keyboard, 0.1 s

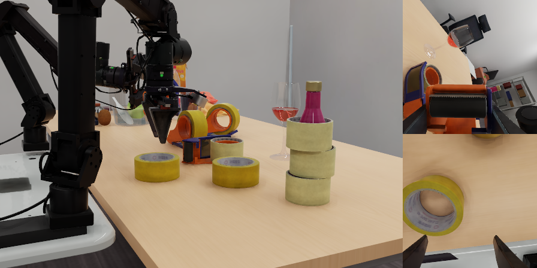R -91 179 968, -1 100 -1, 26 -1 -97, 73. L -110 87 1211, 99 10 -14, 3 -90 -44, 60. Camera 288, 0 18 98, 100 0 0

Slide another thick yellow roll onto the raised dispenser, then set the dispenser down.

R> a1 f9 w1 x34 L> x41
